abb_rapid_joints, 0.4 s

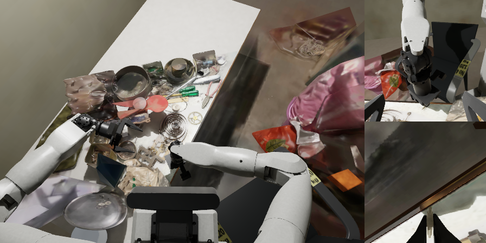R joints -56 -30 93 100 49 38 70, 440 27 17, 5 3 -100, -43 90 1, 7. L joints 45 70 -64 -103 56 -19 71, 448 182 283, -27 -94 -22, -94 31 -17, 89. Camera 54 -28 1281, 43 2 -90, 2 -100 -2
T_ROB_R: MoveAbsJ [-56.2,-29.9,92.9,100.1,48.7,38.1,69.6], vmax, fine, tool0;
T_ROB_R: g_MoveTo 7.3;
T_ROB_L: MoveAbsJ [45.0,69.6,-63.8,-102.6,56.2,-18.6,71.2], vmax, fine, tool0;
T_ROB_L: g_MoveTo 89.1;

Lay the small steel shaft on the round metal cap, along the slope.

T_ROB_R: MoveAbsJ [-59.5,-30.9,91.6,102.9,44.2,38.4,73.5], vmax, fine, tool0;
T_ROB_R: g_MoveTo 0.9;
T_ROB_L: g_MoveTo 89.6;
